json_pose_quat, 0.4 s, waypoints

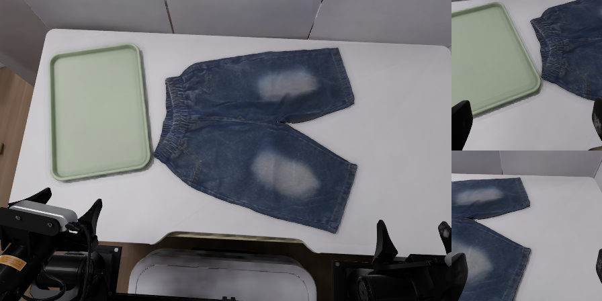R 113 -317 275, 89 0 -46, 2 -100 4, 100. L 123 276 274, 76 -14 -63, -16 -99 3, 90. Camera 71 2 858, 27 2 -96, 6 -100 0
{"right": {"position": [0.113, -0.317, 0.275], "rotation": [0.012, 0.855, 0.018, 0.518], "gripper": 0.100}, "left": {"position": [0.123, 0.276, 0.274], "rotation": [0.049, 0.900, -0.065, 0.428], "gripper": 0.090}}

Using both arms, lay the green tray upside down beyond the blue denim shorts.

{"left": {"position": [0.180, 0.279, 0.289], "rotation": [0.056, 0.923, -0.046, 0.378], "gripper": 0.082}}
